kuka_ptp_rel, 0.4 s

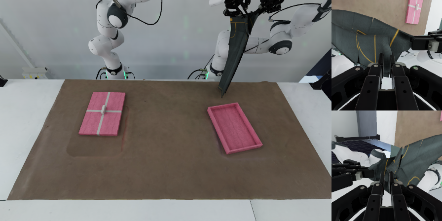R joints 43 23 32 -56 9 121 63, 253 337 545, -7 76 -64, 5 -64 -77, 11. L joints -103 -87 18 -108 25 66 -77, 230 407 540, 6 -64 -77, 7 -77 64, 12. Camera 1056 -56 894, -58 4 -81, 2 100 3

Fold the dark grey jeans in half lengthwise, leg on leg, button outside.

R: PTP_REL {A1 0.04, A2 -0.07, A3 -0.15, A4 -0.06, A5 0.13, A6 0.02, A7 -0.08}
R: GRIP(0.3)
L: PTP_REL {A1 0.45, A2 0.24, A3 0.22, A4 -0.04, A5 -0.25, A6 0.18, A7 0.34}
L: GRIP(0.0)
